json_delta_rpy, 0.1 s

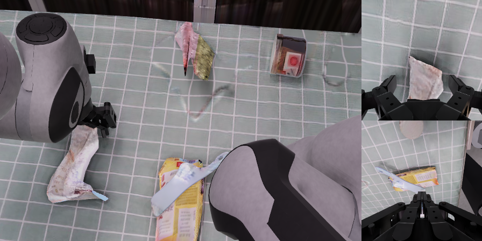R 319 -91 183, 6 42 -91, -99 15 0, 1. L 471 207 25, -2 1 -100, 19 -98 -1, 85. Camera 86 -44 890, 45 6 -89, 13 -99 0

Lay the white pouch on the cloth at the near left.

{"right": {"grip": 0.00}, "left": {"position": {"x": 0.0, "y": -0.1, "z": 0.6}, "grip": 0.99}}
